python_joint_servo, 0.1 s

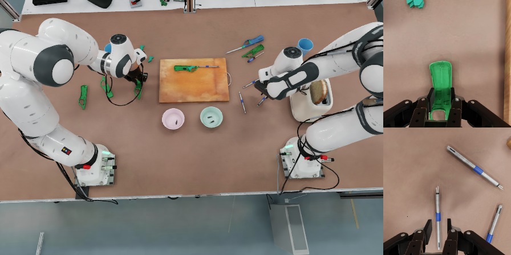R joints 15 -2 9 -166 2 163 -113, 313 -391 46, -1 0 -100, 69 72 0, 30. L joints -34 17 7 -141 -6 157 -17, 429 318 26, 0 -1 -100, -9 -100 1, 31. Camera -230 25 1098, 33 0 -94, -4 -100 -1
right.servo_j([0.254, -0.034, 0.164, -2.895, 0.030, 2.846, -1.973])
right.gripper.move(0.030)
left.servo_j([-0.600, 0.304, 0.115, -2.462, -0.101, 2.747, -0.291])
left.gripper.move(0.031)

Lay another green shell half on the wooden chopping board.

left.servo_j([-0.689, 0.180, 0.150, -2.403, -0.056, 2.561, -0.614])
left.gripper.move(0.000)
